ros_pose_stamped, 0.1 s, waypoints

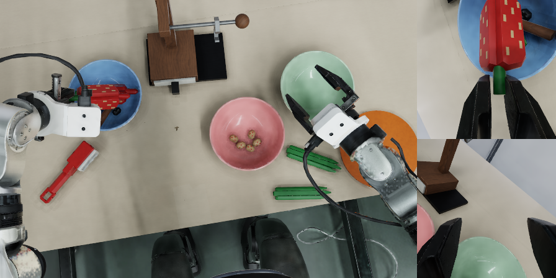R 341 -154 138, 85 49 -18, 51 -72 48, 60. L 376 229 110, 47 -26 -85, -82 25 -52, 10. Camera 146 27 816, 19 -2 -98, -12 -99 0
right_pose: {position: {x: 0.3409, y: -0.1537, z: 0.1376}, orientation: {x: -0.669, y: -0.375, z: -0.641, w: 0.005}}
right_gripper: {position: 0.0595}
left_pose: {position: {x: 0.3760, y: 0.2290, z: 0.1104}, orientation: {x: -0.561, y: 0.780, z: -0.250, w: 0.120}}
left_gripper: {position: 0.0102}

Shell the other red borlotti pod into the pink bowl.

right_pose: {position: {x: 0.3417, y: -0.1539, z: 0.1379}, orientation: {x: -0.672, y: -0.373, z: -0.640, w: 0.009}}
right_gripper: {position: 0.0602}
left_pose: {position: {x: 0.3751, y: 0.2285, z: 0.0942}, orientation: {x: -0.561, y: 0.779, z: -0.249, w: 0.126}}
left_gripper: {position: 0.0000}
